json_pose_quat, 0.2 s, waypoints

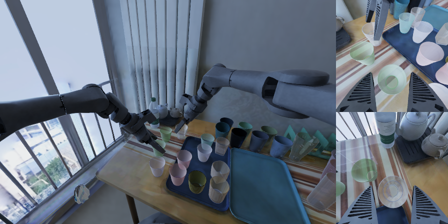R 562 -55 82, 27 33 -91, 77 -64 0, 103. L 416 78 76, 25 -52 -82, -90 -43 0, 99. Base. Camera -118 26 580, 87 1 -50, 0 -100 0
{"right": {"position": [0.562, -0.055, 0.082], "rotation": [0.093, -0.884, -0.413, -0.196], "gripper": 0.103}, "left": {"position": [0.416, 0.078, 0.076], "rotation": [0.160, 0.807, -0.509, 0.253], "gripper": 0.099}, "base": [0.000, 0.000, 0.000]}

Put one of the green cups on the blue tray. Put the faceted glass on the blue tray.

{"right": {"position": [0.563, -0.056, 0.076], "rotation": [0.091, -0.885, -0.412, -0.197], "gripper": 0.099}, "left": {"position": [0.417, 0.078, 0.071], "rotation": [0.159, 0.806, -0.510, 0.254], "gripper": 0.094}, "base": [0.000, 0.000, -0.001]}
